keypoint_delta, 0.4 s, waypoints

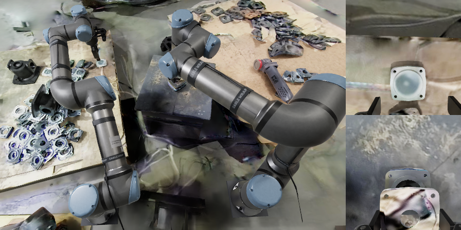R 31 739 623, 0 100 0, 79 0 61, 76. L -485 933 967, 0 100 0, 29 0 -96, 87. Camera 1011, 0 87 49, 100 0 0

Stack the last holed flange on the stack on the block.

R491511512518499515481499486 L497538505502499495499499504
